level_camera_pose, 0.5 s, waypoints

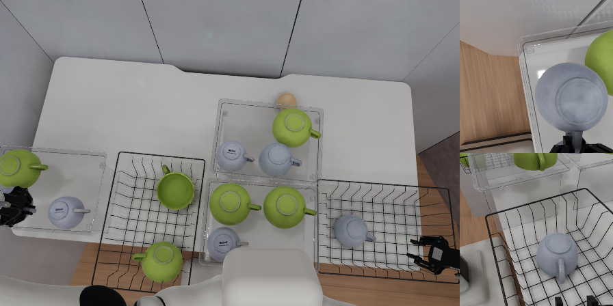R 471 912 20, -59 77 25, 40 0 92, 32. L -484 833 111, 1 100 0, 23 0 97, 10. Camera 1032, 0 96 29, 100 0 0
R618728255441577525540500592032 L379708278501600500523500597010

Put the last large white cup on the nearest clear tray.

R618728255440576526539500592032 L379709278501600499523500597000
